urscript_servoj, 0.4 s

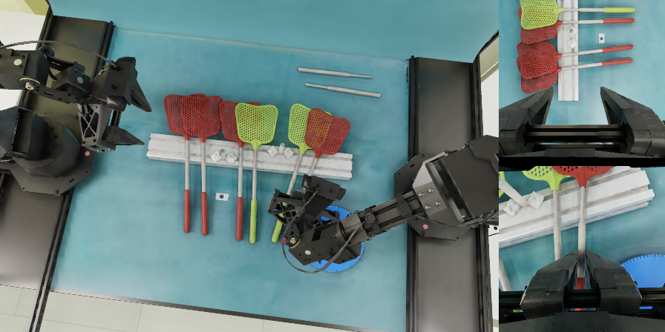R joints 29 23 24 -36 75 153, -35 -145 33, 69 -7 -72, -22 -97 -12, 8. L joints 6 -40 41 -5 54 8, 15 195 241, 0 -56 -83, -100 0 0, 61. Camera -239 -27 897, 29 2 -96, 11 -99 1
servoj([0.5032, 0.4076, 0.4122, -0.6324, 1.3011, 2.6673]) # right
rq_move(221) # right
servoj([0.1106, -0.6955, 0.7185, -0.0819, 0.9512, 0.1374]) # left
rq_move(4) # left

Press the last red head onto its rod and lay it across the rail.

servoj([0.5084, 0.4155, 0.4222, -0.6441, 1.3113, 2.6785]) # right
rq_move(255) # right
rq_move(0) # left
